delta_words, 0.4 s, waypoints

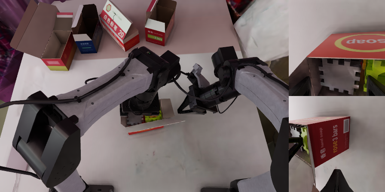R 76 626 246, -70 71 -8, 71 70 6, 0. L -64 624 240, -25 97 -2, 96 25 9, 63. Camera 722, -5 90 43, 100 6 0

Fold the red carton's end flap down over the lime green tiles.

R left 1 up 2 away 6 tipaway 1 cw 1 L left 8 down 4 near 2 tipnear 1 tipleft 1 close 9
